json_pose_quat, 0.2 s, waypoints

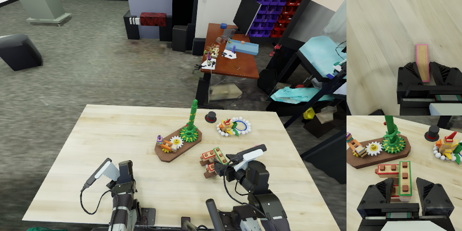R 248 -173 166, 80 32 -51, 38 -93 1, 58. L 171 391 23, 33 63 -70, 88 -47 0, 31. Camera -58 76 865, 63 1 -78, 4 -100 2
{"right": {"position": [0.248, -0.173, 0.166], "rotation": [0.093, -0.851, -0.167, -0.489], "gripper": 0.058}, "left": {"position": [0.171, 0.391, 0.023], "rotation": [0.198, -0.792, -0.474, -0.330], "gripper": 0.031}}

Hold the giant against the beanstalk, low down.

{"right": {"position": [0.248, -0.174, 0.166], "rotation": [0.092, -0.851, -0.164, -0.491], "gripper": 0.054}, "left": {"position": [0.169, 0.390, 0.022], "rotation": [0.199, -0.792, -0.476, -0.325], "gripper": 0.000}}
